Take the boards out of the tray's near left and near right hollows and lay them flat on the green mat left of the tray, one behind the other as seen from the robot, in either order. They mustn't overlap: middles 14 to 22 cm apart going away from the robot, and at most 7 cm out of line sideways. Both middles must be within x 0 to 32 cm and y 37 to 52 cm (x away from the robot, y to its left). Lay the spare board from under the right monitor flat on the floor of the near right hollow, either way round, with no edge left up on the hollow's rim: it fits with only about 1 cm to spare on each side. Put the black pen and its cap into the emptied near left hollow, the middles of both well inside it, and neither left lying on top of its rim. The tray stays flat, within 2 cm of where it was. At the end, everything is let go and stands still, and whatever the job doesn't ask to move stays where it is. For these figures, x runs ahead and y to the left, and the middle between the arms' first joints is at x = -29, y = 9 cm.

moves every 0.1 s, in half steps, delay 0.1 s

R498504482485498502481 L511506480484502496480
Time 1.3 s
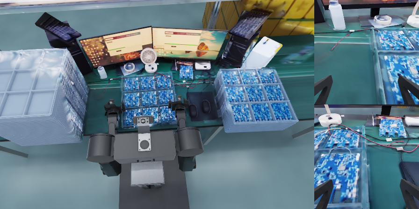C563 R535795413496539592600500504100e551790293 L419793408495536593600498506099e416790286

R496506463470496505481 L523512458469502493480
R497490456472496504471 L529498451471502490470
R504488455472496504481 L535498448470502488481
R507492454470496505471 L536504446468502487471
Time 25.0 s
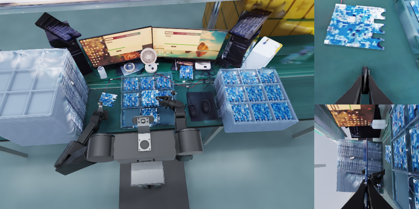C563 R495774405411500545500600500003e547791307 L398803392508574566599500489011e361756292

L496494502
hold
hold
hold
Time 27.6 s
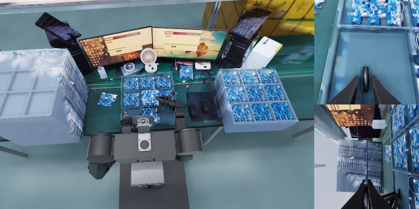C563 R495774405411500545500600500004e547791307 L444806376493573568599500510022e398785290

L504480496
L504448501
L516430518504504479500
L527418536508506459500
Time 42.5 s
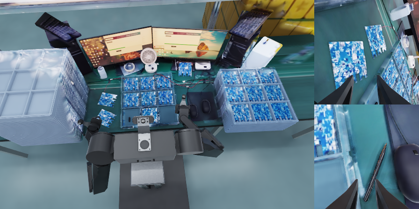C563 R543799393505586551599501488025e590771316 L393784369494561579541429558035e401780262

R509508487e520486494
R509508487e520484496
R512506490
R511506491
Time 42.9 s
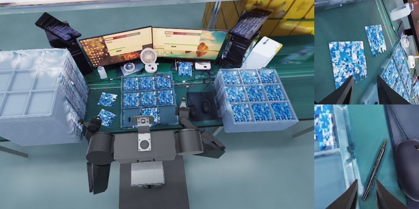C563 R543801391506585552599501488025e591770314 L393784369494561579541429558035e401780263

R509510487
R510506490
R508502494
R510500495
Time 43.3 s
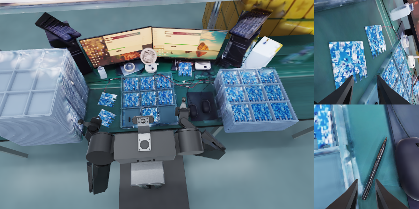C563 R543802390505585552599501488025e591770313 L393784369494561579541429558035e401780263

R510500495
R508500494
R510500495
R508498497
R507496498
R504496498
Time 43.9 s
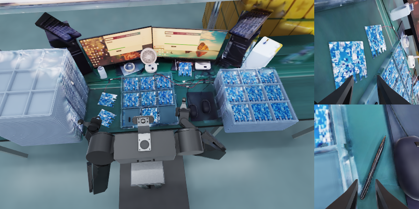C563 R544803390506585552599500488025e592770313 L393784369494561579541429558035e401780263

hold
hold
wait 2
R506516503510518498500
R512532505517536497500
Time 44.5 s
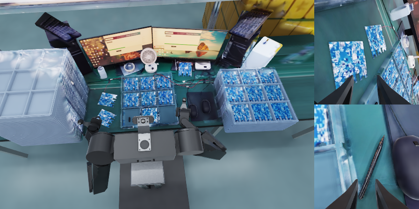C563 R546802390509584554599499485025e591770312 L393784369494561579541429558035e401780263

R490552496506524503500
R484550496497506503500
R497534497500504500500
R501522499504506498500
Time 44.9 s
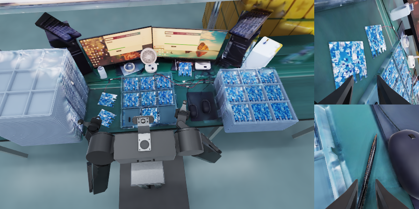C563 R546808391516579558596499474025e586775309 L393784369494561579541429558035e401780263

R496520493510508498496
R497516492517510497500
R497518489514510497494
R498516490511510497500
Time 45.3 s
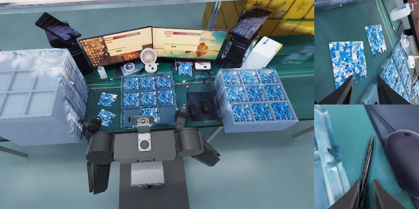C563 R546809390521572566595499470021e583777304 L393784369494561579541429558035e401780262

R500516494504508501493
R500516494497504503495
R500514497
R501514496
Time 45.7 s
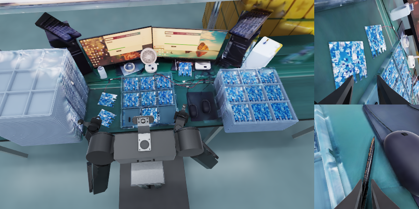C563 R546809390523568570595500468013e581779302 L393784369494561579541429558035e401780262

R501514496
R501514496
R501514496
R501512496
R501512496
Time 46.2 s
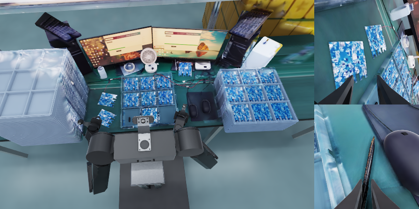C563 R546809390523568569594501467013e580779302 L393784369494561579541429558035e401780262

R501512496
R501510496
R501508496497502497494
R501504496497502497494
R501484496
R503460500
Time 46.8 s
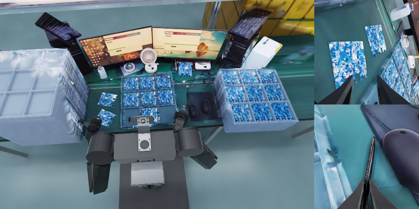C563 R547809389525569568594500465009e580779302 L393784369494561579541429558035e401780262

R496462504
R493466510507494501500
R491470513509494503500
R491468513510494501500
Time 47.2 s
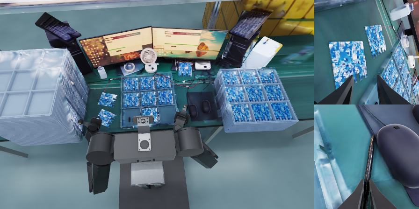C563 R548809387527572564593498463009e581779302 L393784369494561579541429558035e401780262

R493468513508494500500
R493468513508494500500
R493476510507496501500
R493484510506498500500
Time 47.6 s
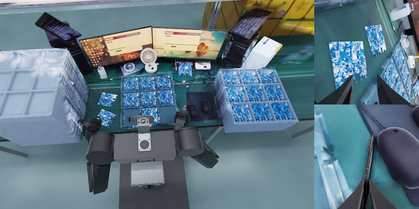C563 R547807388526571565594499465009e582778303 L393784369494561579541429557035e401780262

R496490507
R497496503
hold
hold
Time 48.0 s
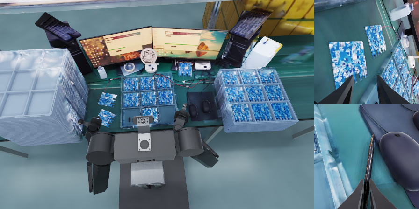C563 R547806388525570567594499465009e582778305 L393784369494561579541429557035e401780262

R499466524
R500434547
R513430594494486503500
R525456611482474505500
R555466623481478496500
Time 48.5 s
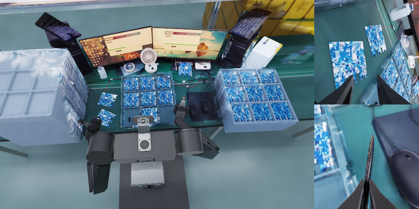C563 R544797400515576564597501476009e585774317 L393784369494561579541429557035e401780262

R564482625476482497500
R562490624473484497500
R567490625474486498500
R567492625473486500500
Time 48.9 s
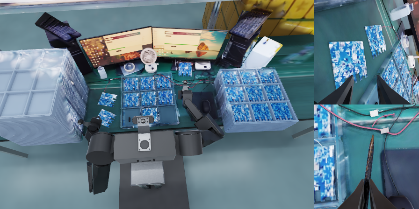C563 R549791423501585552600499499009e591761336 L393784369494561579541429557035e401780262

R569496622472486498500
R557514603470494497500
R540536581466502498500
R506558552469504501500
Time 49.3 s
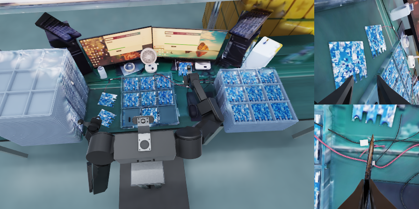C563 R559787446498593538599498512008e589748354 L393784369494561579541429557035e401780262

R494562538475506501500
R498560514483504501500e469482536
R503552503490504502500e485490519
R505540494493502499500
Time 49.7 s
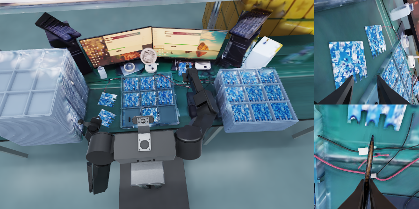C563 R558795453497596526599500512008e582744365 L393784369494561579541429557035e401780262

R506532497494504500500
R498522496
R493518496
R490514496
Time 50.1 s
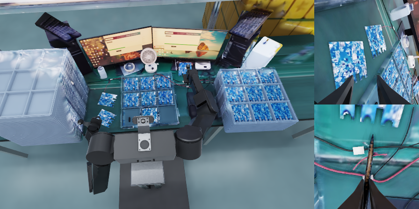C563 R560798453498597525599499511008e582743365 L393784369494561579541429557035e401780262

R490514496
R490514496
R490514496
R491514497
R494510497
R500506497
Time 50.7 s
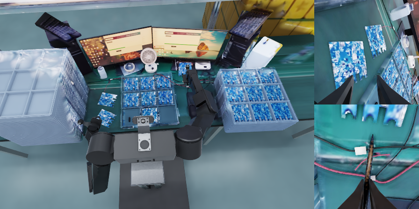C563 R559799453498597524599500511008e581744366 L393784369494561579541429557035e401780262

R499504499
hold
R500506500
R500510500
R500508500
hold
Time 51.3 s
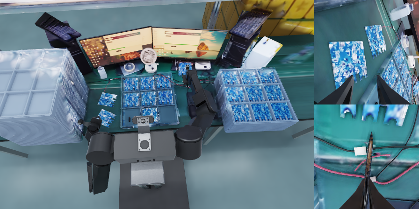C563 R559800453498597524599500510005e581744366 L393784369494561579541429557035e401780262

hold
R500500500
hold
hold
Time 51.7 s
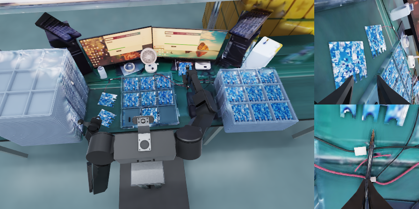C563 R559800453498597524599500510003e581745365 L393784369494561579541429557035e401780262

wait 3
R503498491518504501506
R504498481537508502506
R504502463544504503512
R514494464544506503509
R512480473547508503512
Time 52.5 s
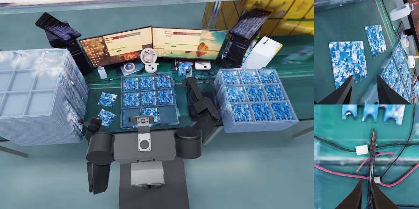C563 R558803450498589546600500505014e585752355 L393784369494561579541429557035e401780262

R506478473547506503508
R506486479526502502505
R512488487507500501500
R517478502
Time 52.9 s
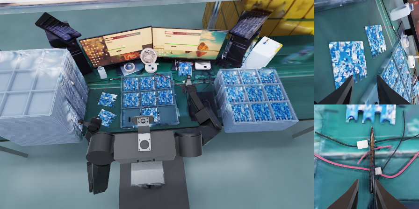C563 R558805445498576565600501502024e589759343 L393784369494561579541429557035e401780262

R517476505
R516478504
R516480504
R513486504
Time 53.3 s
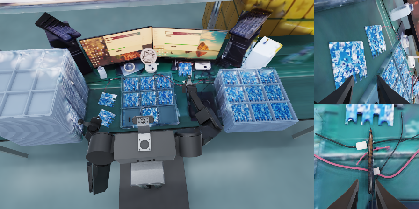C563 R559803445498575566600501502024e589759343 L393784369494561579541429557035e401780262

R506492503
R501496501
R501496501
R503496500
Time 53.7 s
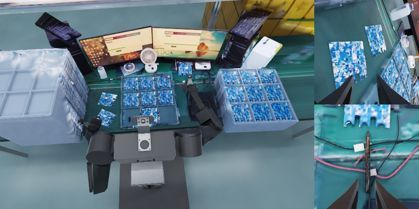C563 R560802445499575566600501501024e590759343 L393784369494561579541429557035e401780262

hold
hold
hold
hold
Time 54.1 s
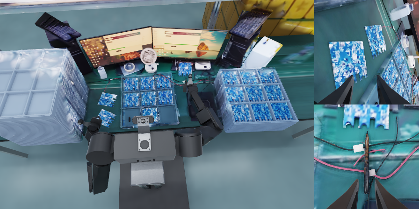C563 R560801445499575566600500501024e590759342 L393784369494561579541429557035e401780262

R499522504503502500500
R499542510507504498500
R499552504
R491560497493502502500
R491548495493500502500
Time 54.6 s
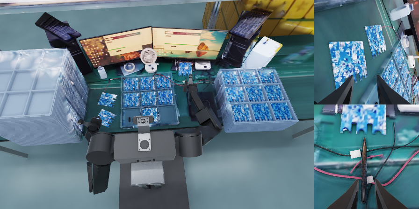C563 R561803448501570571600500500024e589760343 L393784369494561579541429557035e401780262

R491542492493502502500
R490532493496500502494
R486530492496500502494
R488530489494500500491
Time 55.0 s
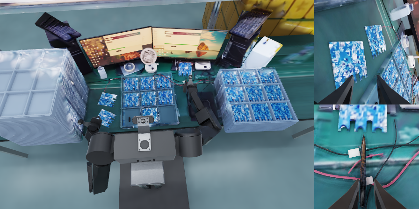C563 R561805449501570571600500499020e588760343 L393784369494561579541429557035e401780262

R487530491493500502495
R487530491493500502500
R487530491
R491522492
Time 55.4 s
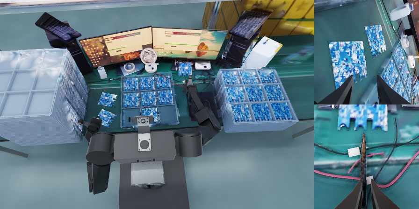C563 R561807448501571570600500499013e587761343 L393784369494561579541429557035e401780262

R496514493
R497508497
R497506497
R499506499
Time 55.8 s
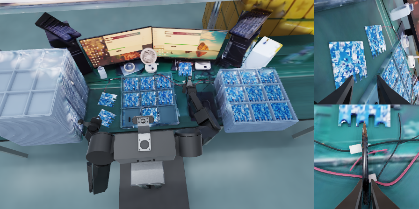C563 R560808448500572570600500499013e587761343 L393784369494561579541429557035e401780262

hold
hold
R497498500503500500494
R497496500503500500494
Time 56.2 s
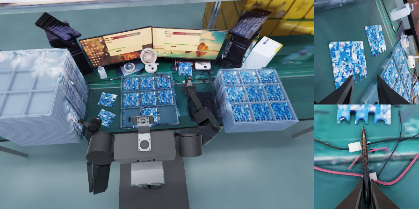C563 R560809448501572569600500499011e587761343 L393784369494561579541429557035e401780262

R497482500
R497464500
R500468503
R502472507
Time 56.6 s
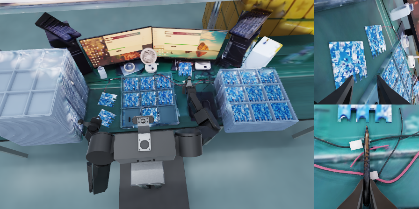C563 R559808447500573568600501499010e587761343 L393784369494561579541429557035e401780262

R510478507
R510478507
R510478507
R510478507
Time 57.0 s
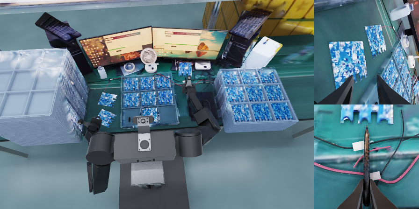C563 R559808447500573568600501499010e587761343 L393784369494561579541429557035e401780262

R513482507
R510488504
R506494503
R501496501
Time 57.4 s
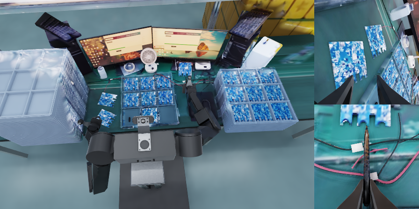C563 R560807447501573569600500499010e587761343 L393784369494561579541429557035e401780262

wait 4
R499482504480502501500
R496466504462504500500
R497440527465502500500
R497452524462502503500
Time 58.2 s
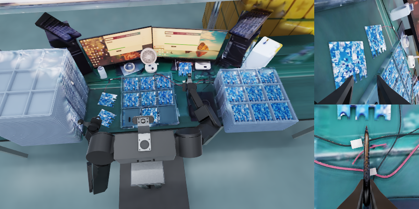C563 R559802446501584555600500498010e587757348 L393784369494561579541429557035e401780262

R505482518456504500500
R501492520453502500500
R491508519469502501500
R486524515485502502500
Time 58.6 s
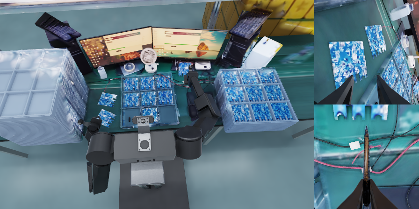C563 R561794450501595530600500497010e585747360 L393784369494561579541429557035e401780262

R489538498489500500500
R488538495492500500500
R483530495494498500500
R481530496e490494510
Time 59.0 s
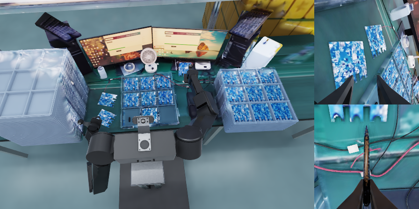C563 R562796451502597526600499496010e582745364 L393784369494561579541429557035e401780262

R481526496e493494510
R493518496
R497506503
R497506503
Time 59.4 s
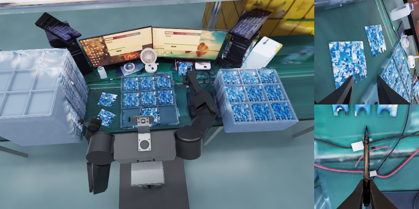C563 R559799450500597524600500497010e582745364 L393784369494561579541429557035e401780262

R497506503
R496506502
R494506500
R493506499
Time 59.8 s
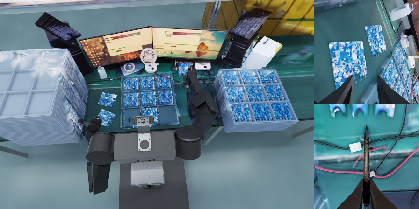C563 R560799450501597524600500497010e582744364 L393784369494561579541429557035e401780262

R493504499
R493504499
R493504499
R496504499
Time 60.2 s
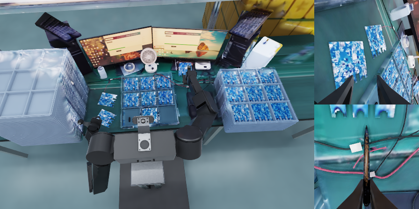C563 R560799451501597524600500497010e582744365 L393784369494561579541429557035e401780262

R499504499
R500504497
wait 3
R500502508
R501504517
R501504520
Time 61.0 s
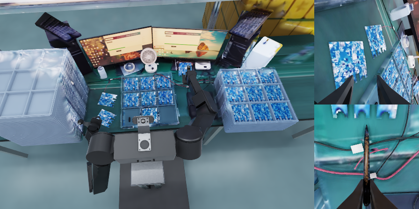C563 R559800452501597524600500497010e581744365 L393784369494561579541429557035e401780262

R503504517
R506502517
R506502517
R505500518
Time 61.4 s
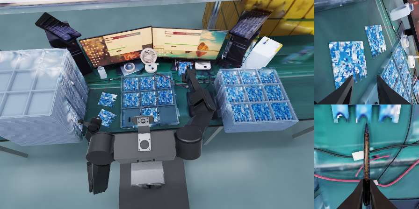C563 R559801455501597523600500497010e578742369 L393784369494561579541429557035e401780262

R505500518
R505500518
R505498518
R505498513
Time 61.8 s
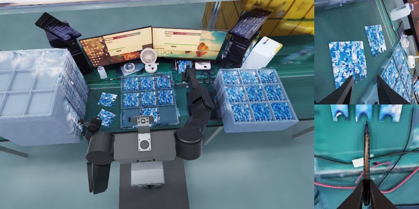C563 R559802458501597523600500497010e575741371 L393784369494561579541429557035e401780262

R505498513
R503498514
R503496514
R503496508
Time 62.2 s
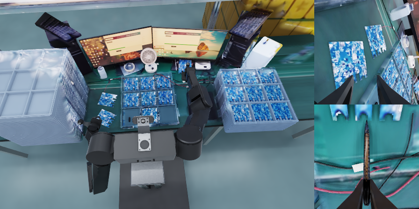C563 R559802460501597523600500497010e573739374 L393784369494561579541429557035e401780262

R504496504
R504496501
R504496501
R503496503
R504496501
R504496501
R504496501
R503496503
R501496501
R501496501
R501496501
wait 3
R503490503
R503482503
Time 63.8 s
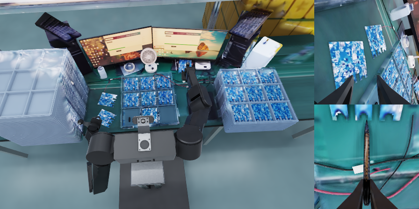C563 R559802461501597523600500497010e572739374 L393784369494561579541429557035e401780262

R503476506
R500472508
R500478506
R499486501
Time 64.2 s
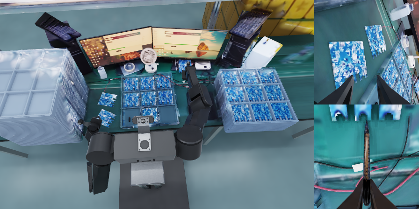C563 R559800461501598522600500496010e573738374 L393784369494561579541429557035e401780262

R501490482
R500494462
R497484456
R494474456
